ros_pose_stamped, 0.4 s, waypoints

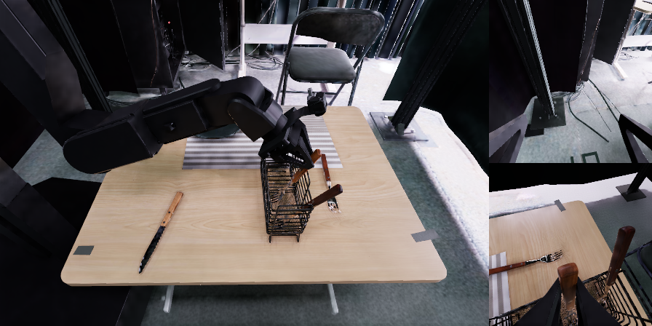R 38 -779 179, -17 -76 -63, -98 19 4, 14. L 554 223 186, 94 -1 -35, -1 -100 2, 99. Base. Camera -302 -690 534, 67 7 -74, 12 -99 2
right_pose: {position: {x: 0.0377, y: -0.7789, z: 0.1786}, orientation: {x: 0.580, y: -0.692, z: 0.260, w: 0.344}}
right_gripper: {position: 0.0141}
left_pose: {position: {x: 0.5540, y: 0.2231, z: 0.1855}, orientation: {x: 0.821, y: 0.004, z: 0.571, w: 0.012}}
left_gripper: {position: 0.0993}
base: {forward: 0.0000, left: 0.0000, turn_left: 0.000}

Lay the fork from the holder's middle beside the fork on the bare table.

right_pose: {position: {x: 0.0718, y: -0.8304, z: 0.3194}, orientation: {x: 0.698, y: -0.597, z: 0.211, w: 0.335}}
right_gripper: {position: 0.0000}
